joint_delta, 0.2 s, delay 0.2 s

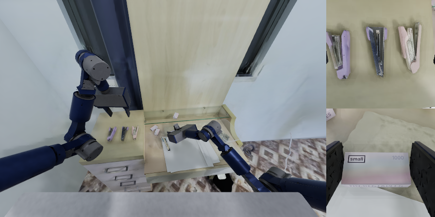R joints -67 82 54 -98 14 67 9, 580 -66 38, 60 37 -71, 51 -86 -1, 51. L joints -141 -105 121 -101 -12 139 -42, 534 225 252, 24 -1 -97, -2 -100 0, 86. Torso joints 406. Base. Camera 117 0 657, 75 0 -66, 0 -100 0

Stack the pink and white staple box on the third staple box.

R577387545442759565350487 B500500500
